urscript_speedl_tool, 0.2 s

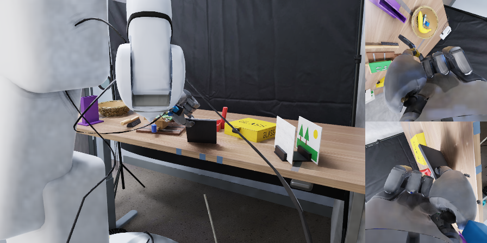R 40 243 990, 64 72 28, -19 50 -85, 1, tips -39 -163 227, -40 -174 232, -20 -146 137, 1 -147 132, 19 -153 122. L -414 31 1359, 9 95 29, 57 -29 77, 12, tips -30 159 229, -30 179 230, -8 146 136, 12 148 131, 31 154 121. Camera 336, 0 23 97, 100 -1 0

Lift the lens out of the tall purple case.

speedl(in_tool([0.021, -0.107, -0.026, -0.53, 0.01, -0.40]), a=5) # right
rq_move(255) # right
set_thumb([0.000, 0.000, 0.000]) # right
set_index([0.000, 0.000, 0.000]) # right
set_middle([0.000, 0.000, 0.000]) # right
set_ring([0.000, 0.000, 0.000]) # right
set_little([0.000, 0.000, 0.000]) # right
speedl(in_tool([-0.094, 0.046, 0.006, -0.57, -0.35, 0.12]), a=5) # left
rq_move(255) # left
set_thumb([0.000, 0.000, 0.000]) # left
set_index([0.000, 0.000, 0.000]) # left
set_middle([0.000, 0.000, 0.000]) # left
set_ring([0.000, 0.000, 0.000]) # left
set_little([0.000, 0.000, 0.000]) # left
